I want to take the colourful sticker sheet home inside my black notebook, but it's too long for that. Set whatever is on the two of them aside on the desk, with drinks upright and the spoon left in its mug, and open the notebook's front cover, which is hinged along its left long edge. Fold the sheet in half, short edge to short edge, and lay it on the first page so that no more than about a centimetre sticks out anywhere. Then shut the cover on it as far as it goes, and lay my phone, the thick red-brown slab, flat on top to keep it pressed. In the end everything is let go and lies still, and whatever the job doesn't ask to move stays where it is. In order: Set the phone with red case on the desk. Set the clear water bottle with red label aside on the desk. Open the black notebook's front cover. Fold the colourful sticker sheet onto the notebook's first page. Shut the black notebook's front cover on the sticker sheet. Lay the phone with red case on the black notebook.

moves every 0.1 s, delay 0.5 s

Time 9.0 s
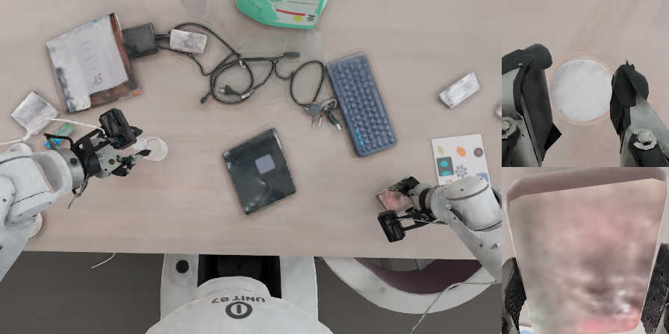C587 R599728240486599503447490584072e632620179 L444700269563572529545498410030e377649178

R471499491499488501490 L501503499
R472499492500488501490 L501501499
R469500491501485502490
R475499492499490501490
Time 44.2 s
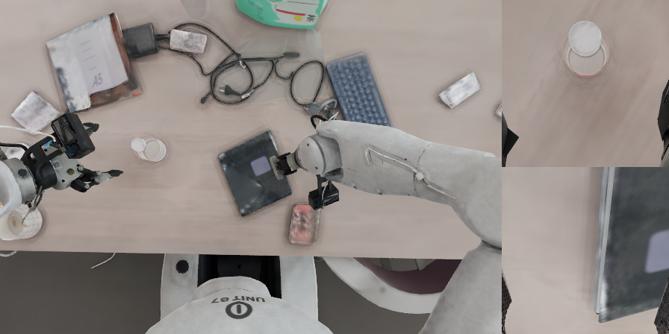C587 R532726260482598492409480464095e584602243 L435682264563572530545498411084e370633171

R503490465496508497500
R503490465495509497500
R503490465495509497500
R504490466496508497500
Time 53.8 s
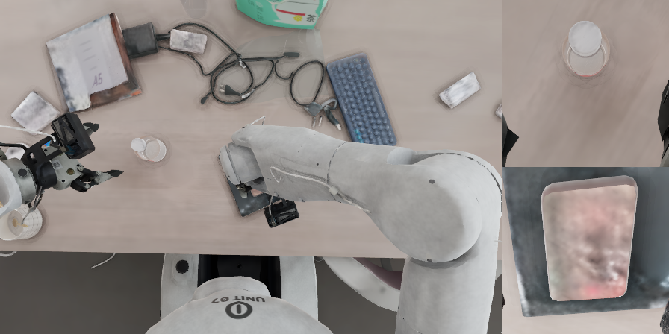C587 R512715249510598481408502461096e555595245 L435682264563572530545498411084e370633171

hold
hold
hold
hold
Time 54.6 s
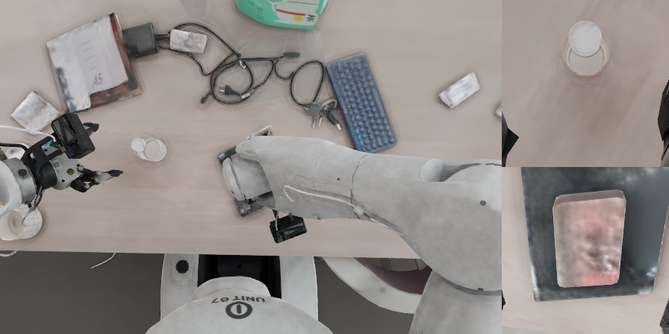C587 R513706244510598482408502460096e559586242 L435682264563572530545498411084e370633171

hold
hold
hold
hold
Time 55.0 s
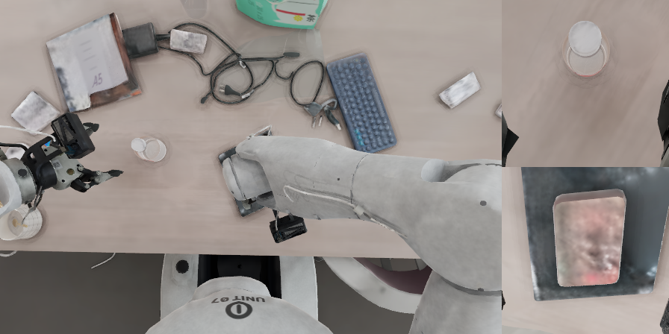C587 R513706244510598482408502460096e559586242 L435682264563572530545498411084e370633171

done
